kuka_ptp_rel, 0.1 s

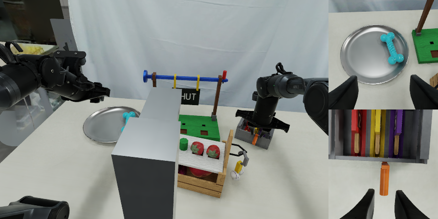R joints -17 116 -83 -10 51 36, 438 -235 91, 24 -9 -96, -36 -93 0, 21. L joints -2 57 -49 0 41 0, 289 293 267, 74 4 -67, 5 -100 -1, 57. Camera -176 -22 566, 81 17 -56, 20 -98 0

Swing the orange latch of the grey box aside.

R: PTP_REL {A1 -0.13, A2 0.92, A3 0.29, A4 -0.18, A5 -1.21, A6 0.17}
R: GRIP(21.5)
L: GRIP(57.5)
